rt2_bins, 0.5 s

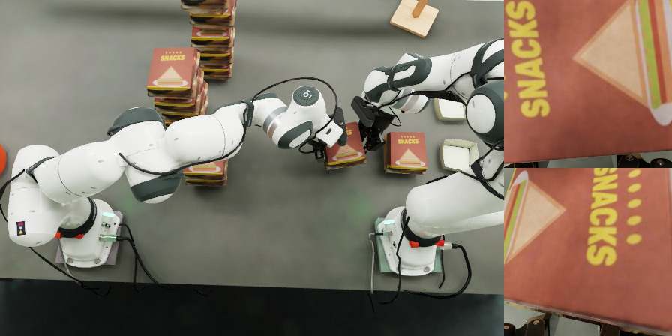R 268 -385 67, -46 27 -85, 88 25 -40, 40. L 257 -243 64, -6 -28 -96, -99 -9 9, 60. Camera -222 -20 1242, 33 1 -94, 3 -100 0

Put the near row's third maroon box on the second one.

0 117 177 162 128 128 122 141 120 178 162 133 127 123 83
